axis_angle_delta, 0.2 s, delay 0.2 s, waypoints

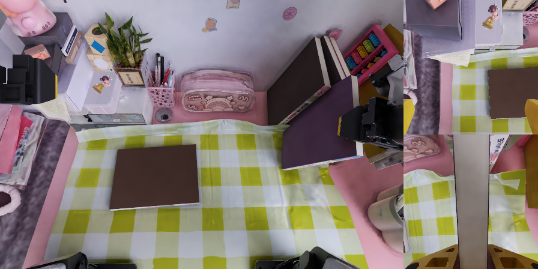R 252 -296 219, 41 19 -89, -11 -96 -25, 19. L 276 276 312, 47 1 -88, 0 -100 -1, 94. Camera 54 -7 562, 49 -2 -87, -2 -100 1

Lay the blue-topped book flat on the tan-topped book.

right position: -5.0 1.1 3.0; rotation: -0.33 0.61 0.72 6.0; gripper: 0.5
left position: 0.0 0.0 0.0; rotation: -0.10 -0.99 0.05 0.1
